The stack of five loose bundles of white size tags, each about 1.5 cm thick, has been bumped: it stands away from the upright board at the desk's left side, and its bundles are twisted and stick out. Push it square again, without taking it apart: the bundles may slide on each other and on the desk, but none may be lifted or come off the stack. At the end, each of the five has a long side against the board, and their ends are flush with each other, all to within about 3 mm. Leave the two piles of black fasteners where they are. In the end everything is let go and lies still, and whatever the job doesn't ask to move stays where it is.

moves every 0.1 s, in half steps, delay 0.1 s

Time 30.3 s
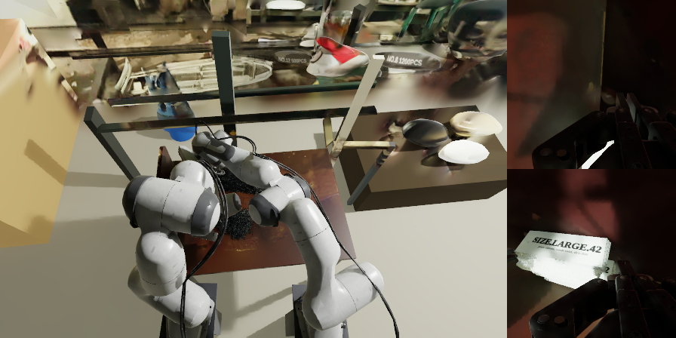C559 R411792401429550450456524586002e525707348 L416794359418557494444418491007e458647318

R507496478 L490504525
R507496478 L490506525
R507496478 L492506526
R505498480 L492506526
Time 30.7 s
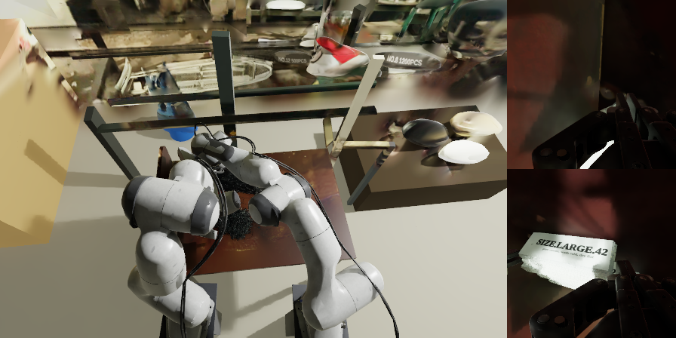C559 R411792399430550450456525586002e525705347 L416793360418557494444418491007e458647318

R503498482 L492508526
R503500484 L492508526
R503502484 L494508526
R503502486 L494508526
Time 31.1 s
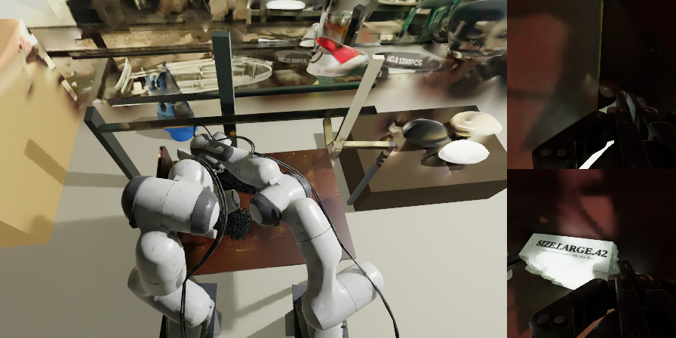C559 R411792397430551450457526586002e525703347 L416793361418557494444418491007e457647318

R503502486 L494508526
R503502486 L494508524
R503502488 L494508524
R503502488 L494508524
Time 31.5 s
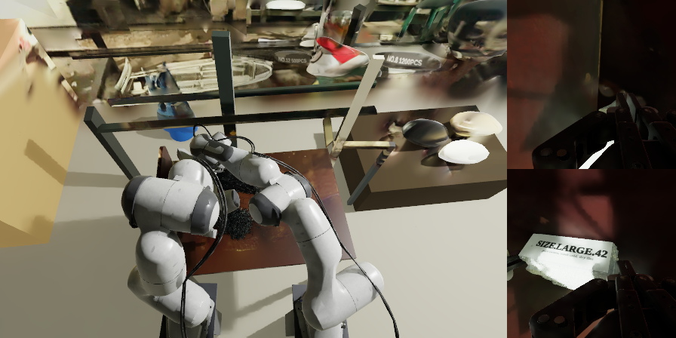C559 R411791397430551450457525587002e525703347 L415793361418557494444418491007e457647318

R503502488 L495508522
R505502490 L497508522
R505504492 L497510520
R505504492 L497508520
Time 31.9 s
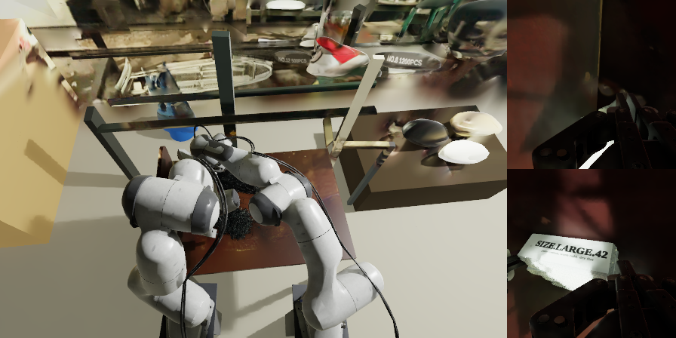C559 R411791397429550451457523587002e526701347 L415793361418557494444418491007e458647319

R505504492 L497508520
R505504492 L497508520
R503504492 L497508520
R503504492 L497508520
R503504492 L497508520
R503502492 L497508520
R503502492 L497508520
R503504492 L497508520
R503504490 L497508520
R503504486 L497508520
R503504484 L497508520
R503504482 L497508520
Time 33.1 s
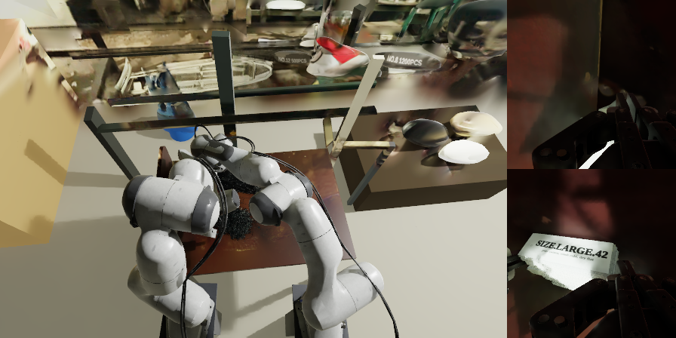C559 R411791397428550452457523587002e526701347 L415793361418556494444418491007e458647319

R501504482 L497508520
R501504482 L497508520
R501504482 L497508520
R501504482 L497508520
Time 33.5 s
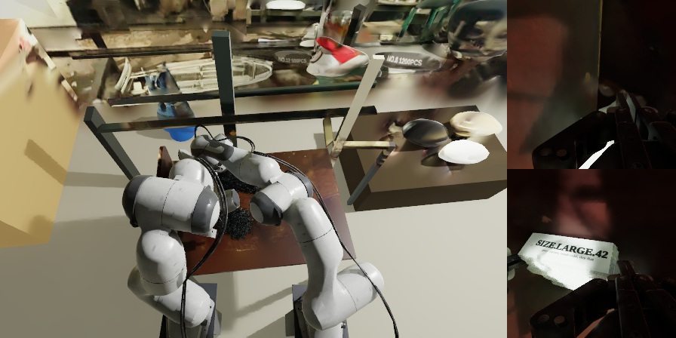C559 R412791397428550452458523588002e526700347 L415793361418556494444418491007e458647319

R501504482 L499508520
R499504482 L499508520
R499504482 L499508522
R499504482 L499508522
R499504482 L499508522
R499504482 L499508522
R499504482 L499508522
R499504482 L499508522
R499504482 L499508522
R499504480 L499508522
R500504476 L499508522
R500504476 L499508522
R500504476 L499508522
R500504476496496500498 L499508522
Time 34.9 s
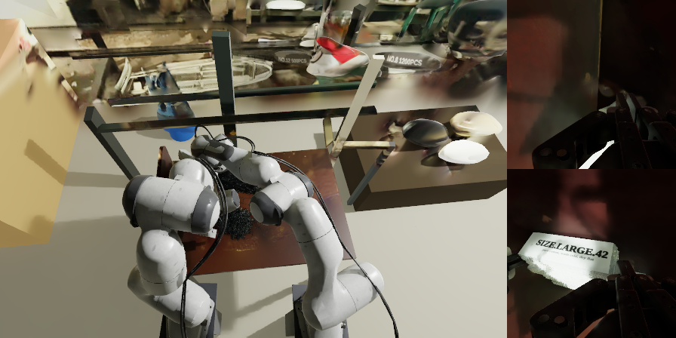C559 R412791397428551453458522588002e526699347 L415793361418556494444418491007e458647319

R500504476496494500498 L499506522
R498504476496494500498 L499506522
R498504476496494498498 L499506522
R498504476496494498498 L499506522
R498504476496494498498 L499506522
R498504476496494498498 L499506522
R498504476496494498498 L499506522
R498504476496494498498 L499506522
R498504476496494498498 L499506522
R498504476496494498498 L499506522
R498504474496494498498 L499506522
R498504470496494498498 L499506522
R498504470496494498498 L499506522
R498504470496494498498 L499506522
R498504470496494500498 L499506522
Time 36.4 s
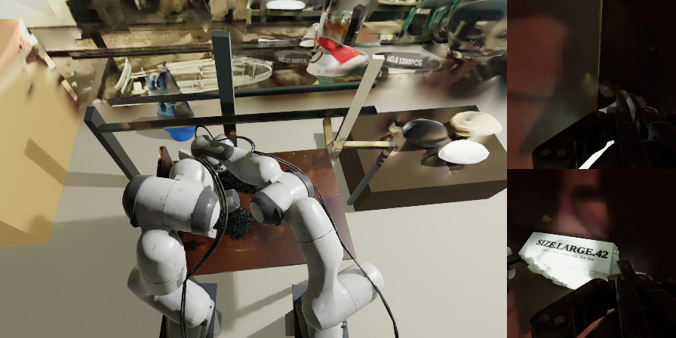C559 R412791397428551453458522588002e526699347 L415794361418556494444417491007e458647319

R498504470496494500498 L499506522
R498504470496494500498 L499506522
R498504472496494500498 L499506522
R498504472496494500498 L499506522
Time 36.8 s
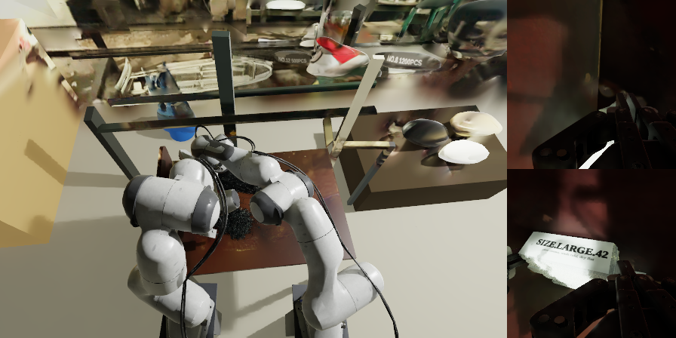C559 R412791397428551453458522588002e526699347 L415794361418556494444417491007e458647319

R496504472496494500498 L499506522
R496504472496494500498 L499506522
R496504472496494500498 L499506522
R496504472494494500498 L499506522
R496504472494494498498 L499506522
R496504472494494498498 L499506522
R494504474494494498498 L499506522
R490504475494494498498 L499506522
R488504477494494498498 L499506522
R483504481494494498498 L499506522
R484502495494494498498 L499500508
R483502509494494498498 L500496494
R485502509494494500498 L512498469
R487502509496496498498 L524500445
R491502511 L526502446
R495502516 L525502452
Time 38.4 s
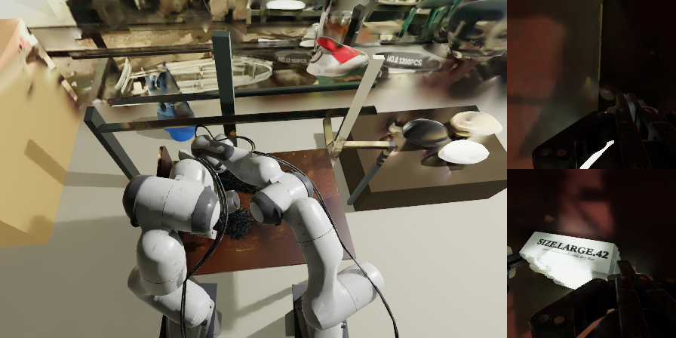C559 R412791396428550451457523587002e526700347 L416794359417556494444417492007e458647319

R497502516 L518506467
R499502518 L512514477
R499502516 L507522480504494500500
R499502516 L507530484
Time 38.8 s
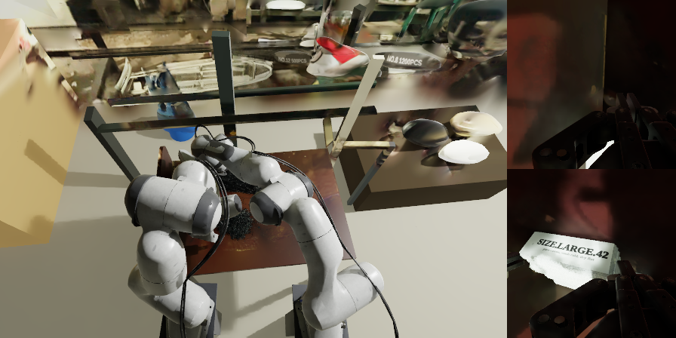C559 R412791396428550451457523587002e526700347 L417795357417556495444417493007e459648319

R499502514 L500528494
R499502512 L492522505
R497502512 L491516509
R497502510 L491512511
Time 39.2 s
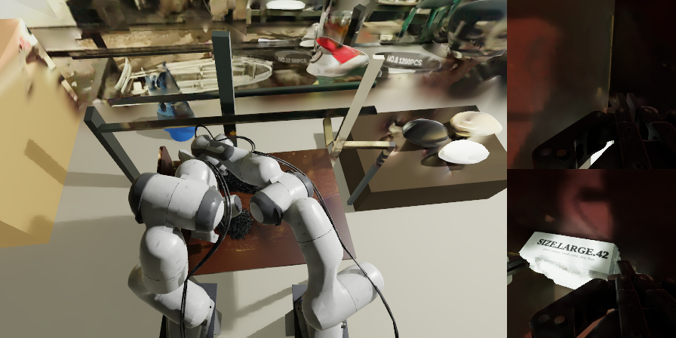C559 R412791396428550451457523587002e526700347 L417797358417556494445417492007e460649321

R497502508 L493510510
R497502508 L495508510
R497502508 L497508508
R498502506 L497508508
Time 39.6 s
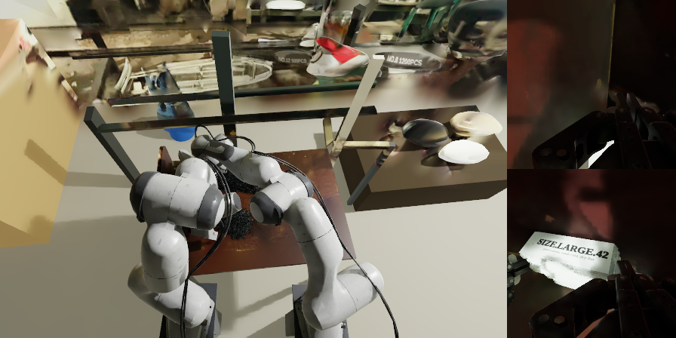C559 R412791396428550451457523587002e526700347 L416797360417556494445417490007e460650322

R496502506 L497508508
R496502506 L495508512
R494502504 L495508516
R490504503 L495506518
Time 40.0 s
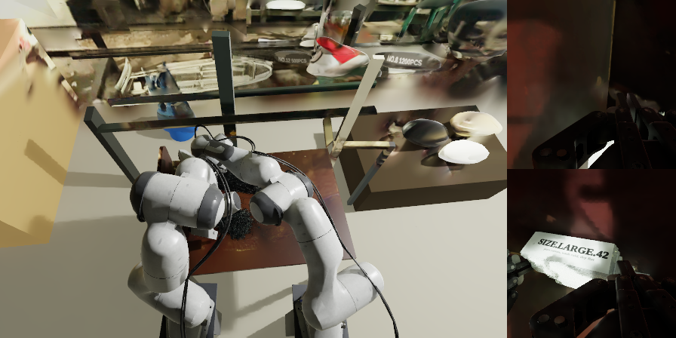C559 R412791396429550451456524587002e526700347 L416797361417556494445417490007e460650323

R488504501 L495506518
R488504499 L497506518
R488504497 L497506518
R488504497 L497506518
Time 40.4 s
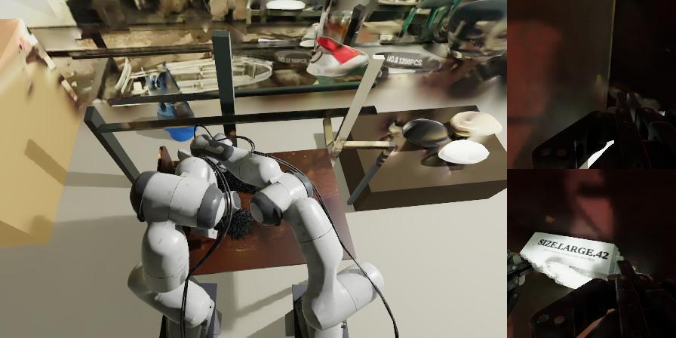C559 R412791396429551451456524587002e526700347 L415797361417556494445417490007e460650323

R490504497 L497506518
R490504497 L497506518
R490504497 L497506518
R490504497 L497506518
R490504497 L497506516
R492504497 L497506516
R494504496 L497506516
R496504496 L497506516
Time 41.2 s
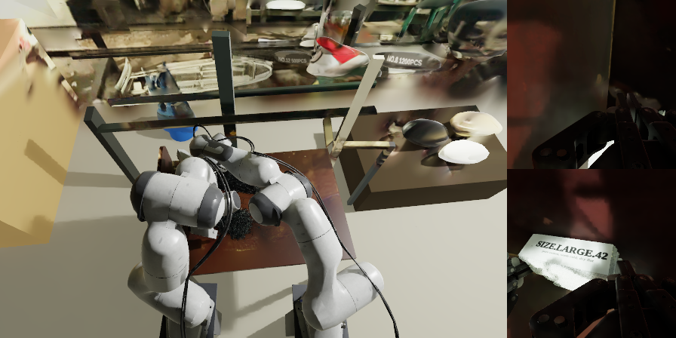C559 R411791396429551451457524587002e526701347 L415797362417556494445417490007e460650323

R498504496 L497504516
R498504496 L497504516
R498502496 L497504516
R498502496 L497504516
R500502496 L497504516
R500502496 L497504516
R500502496 L497504516
R500502496 L497504516
R500502496 L497504516
R498502524 L498502494
R499500550 L500500472
R509500569 L508502466
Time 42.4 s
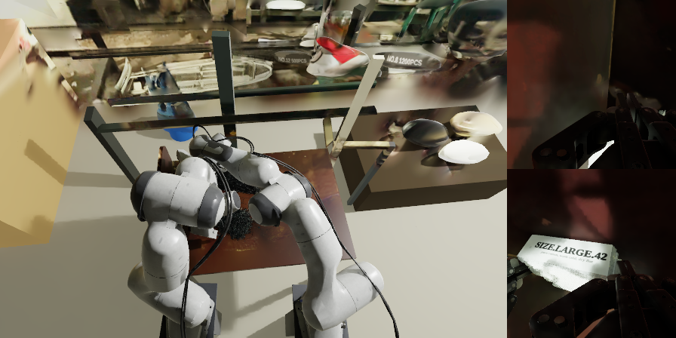C559 R410792396430551450456524587002e525703347 L415797362417556494445417491007e460650323

R522498586 L517504461
R523498578 L519506461
R520500563 L518506465
R513506547 L516510469
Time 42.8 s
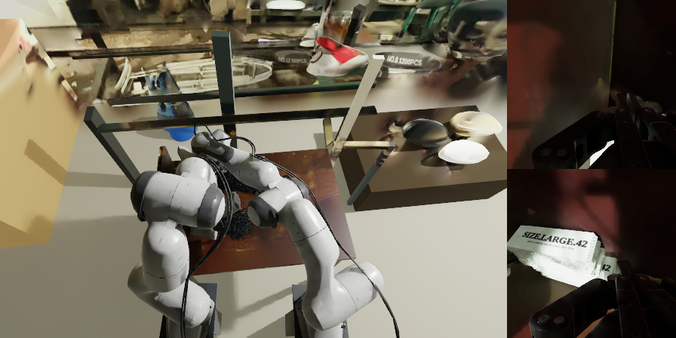C559 R412794402431551449456525586002e525712348 L416798361417556493445417491007e460650323

R510512537 L514512473
R508516533 L512516473
R506518530 L510520475
R504512526 L510522477
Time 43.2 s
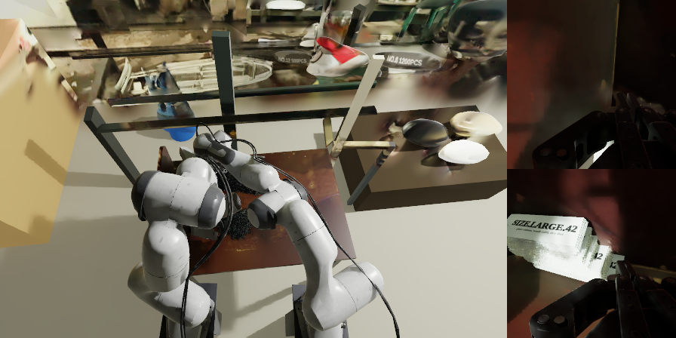C559 R412799404431551449456525586002e524718348 L416799360418556493444417492007e461651323

R504504526 L509524481
R504498524 L505518490
R504494524 L500514500
R505494522 L500510506
